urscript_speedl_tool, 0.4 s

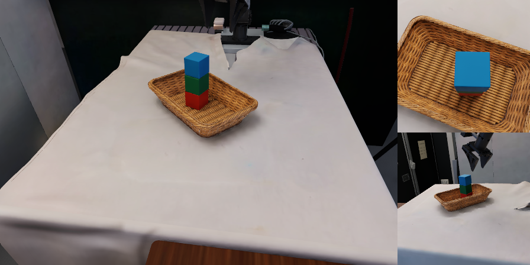R 51 243 787, -34 80 -50, -83 1 56, 74. Camera 453, -2 62 79, 100 3 0

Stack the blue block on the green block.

speedl(in_tool([-0.021, 0.000, -0.020, 0.01, 0.00, 0.01]), a=5)
rq_move(1)
